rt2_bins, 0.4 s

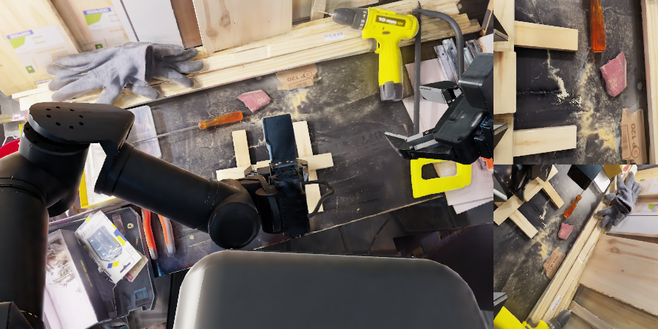R 361 -198 235, 41 57 -71, 82 -58 0, 87. L 304 -11 33, 42 9 -91, 21 -98 0, 80. Camera 151 36 836, 19 1 -98, 5 -100 0

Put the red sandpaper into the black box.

0 128 128 128 128 128 128 46 139 132 153 128 137 123 60
